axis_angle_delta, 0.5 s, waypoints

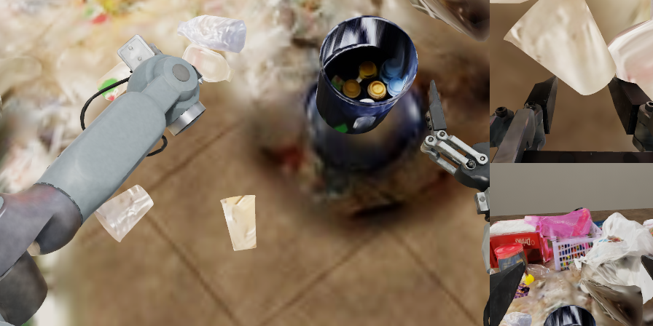R 397 -199 505, 99 5 -9, 5 -100 0, 101. L 600 151 26, 40 -1 -92, 56 -79 25, 45. Camera 109 60 1192, 29 -1 -96, -5 -100 0

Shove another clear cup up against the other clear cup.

right position: 0.0 0.1 -0.1; rotation: -0.08 0.31 0.95 0.4
left position: -4.8 -2.8 5.2; rotation: 0.05 1.00 -0.04 5.5; gripper: 4.5
